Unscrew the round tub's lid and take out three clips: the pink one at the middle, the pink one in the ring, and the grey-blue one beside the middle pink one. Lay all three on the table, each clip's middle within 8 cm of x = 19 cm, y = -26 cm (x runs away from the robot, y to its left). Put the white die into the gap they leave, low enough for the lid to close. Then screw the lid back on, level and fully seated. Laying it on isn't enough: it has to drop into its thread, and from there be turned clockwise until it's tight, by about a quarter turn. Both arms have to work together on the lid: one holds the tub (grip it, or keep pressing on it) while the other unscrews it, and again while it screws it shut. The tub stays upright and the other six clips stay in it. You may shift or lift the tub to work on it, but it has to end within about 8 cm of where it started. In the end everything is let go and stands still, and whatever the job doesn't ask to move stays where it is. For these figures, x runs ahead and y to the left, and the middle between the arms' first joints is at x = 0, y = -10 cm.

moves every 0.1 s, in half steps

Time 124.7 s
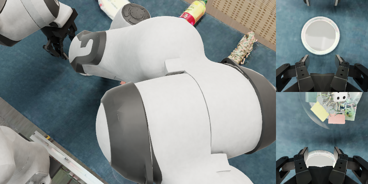C565 R472717370471595512457498410056e513584279 L441715385525596489458501409056e432564320

R493538517 L492542516500502507500
R491532519 L494536519500502507500
R491526521 L497532520502502506500
R491524521 L496530518502502506500
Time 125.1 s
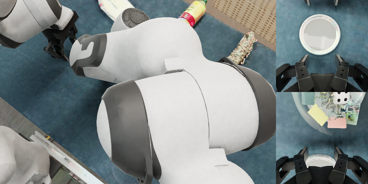C565 R472720370471595512457498410056e513585281 L441717385524596489458500409056e434565322

R491522521 L496528518502502506500
R492522523 L494526516502502506500
R490524524 L494526516
R490524524 L494526516
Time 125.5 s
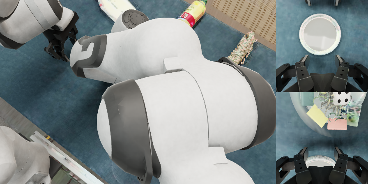C565 R472721370471595512457499410056e513586281 L441718386524597490458501409056e435566322

R490522524 L494526516
R490520524 L492524513
R490516524 L494520512
R490514524 L494518509
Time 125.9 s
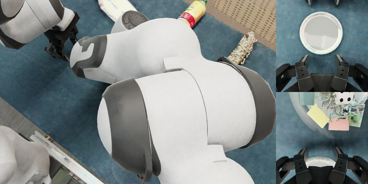C565 R472722371471595513457499410056e513586282 L441719386523597490458501409056e436566323

R491514521 L494516509
R493512515 L496514508
R496508508 L496512505
R496508508 L498508504
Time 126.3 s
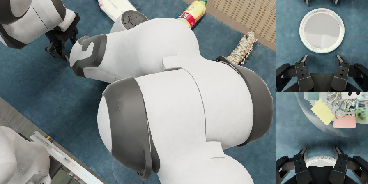C565 R471723372471595514457500410056e513588283 L440721387521597490457500410056e438568325

R496508505
R496508505
R496508505 L502496499
R496508505 L502494499
R496508505 L502494499
R496508505 L502494499
R496508505 L502494499
R496508505 L502494499
R496508505 L502494499
R496508505 L502494499
R496508505 L502494499
R496508505 L502494499
R496508505 L502494499
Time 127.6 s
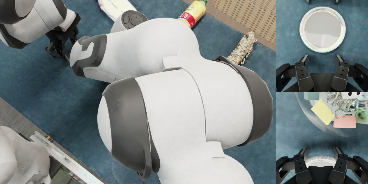C565 R471723372471595514457500410056e513588283 L440721388521597490457500410056e439568325

R496508505 L500496497
R496508505 L499498496
R496508505 L498500494
R496508505 L498502494
R496508505 L498502494
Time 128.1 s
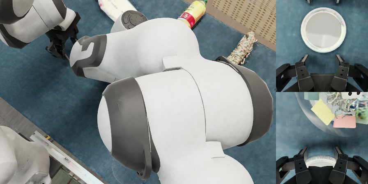C565 R471723372471595514457500410056e513588283 L440721388522597490457500410056e439568325

R496508505 L498500494
R496508505 L499500496
R496508505
R496508505
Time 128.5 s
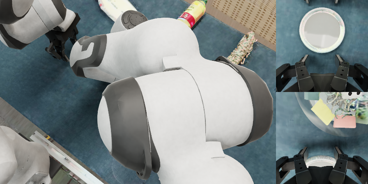C565 R471723372471595514457500410056e513588283 L440721387522597490457500409056e438568325

R496508505
R496508505
R496506505 L500502500
R496502505 L500506500
R496498505 L500508500
R496494505 L500510500
R492496503 L503512498
R488498501 L508512497
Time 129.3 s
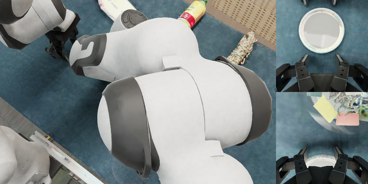C565 R471723373471595514457500410056e513588283 L440721387522597490457500410056e438568325

R487498502 L512512496
R485498503 L515512497
R485498503 L515510497
R487498502 L517510496
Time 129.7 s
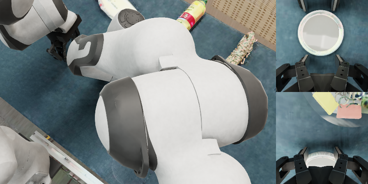C565 R468723374470594515458501409056e512589284 L441721386522597489456500410056e439568325

R488498504 L518508497
R488498504 L519508496
R488498504 L521506495
R487498502 L521506495
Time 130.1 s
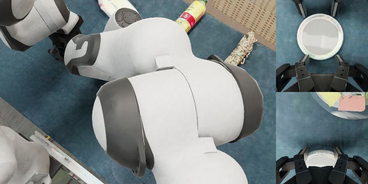C565 R467723375470594515458501409056e511589284 L443722386521597489455500411056e439568325

R493498500 L519506496
R493498500 L519506496
R493474500 L519480496
R493450500 L518454494
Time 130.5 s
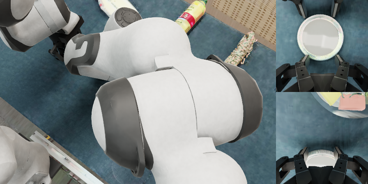C565 R466722376470594515458501409056e511589284 L443721386521597490455500411056e438567324

R492426499 L517428496
R497408492 L514410495499494498500
R512398482494498499500 L518404487500490497500
R523396474494496499500 L524404478499488496500
